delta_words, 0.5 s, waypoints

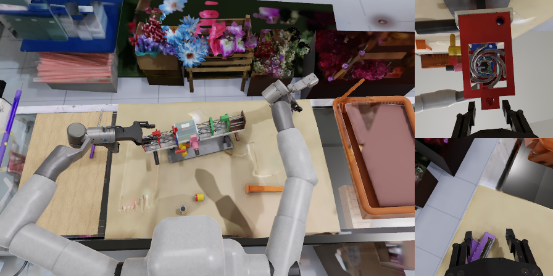R 385 1058 628, 56 78 28, 47 -2 -88, 51. L -208 931 431, 90 38 23, -25 0 97, 43. Camera 1125, -1 92 40, 100 1 0

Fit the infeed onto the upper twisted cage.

R left 3 down 22 near 1 tipleft 1 open 1 L right 0 tipaway 0 open 1
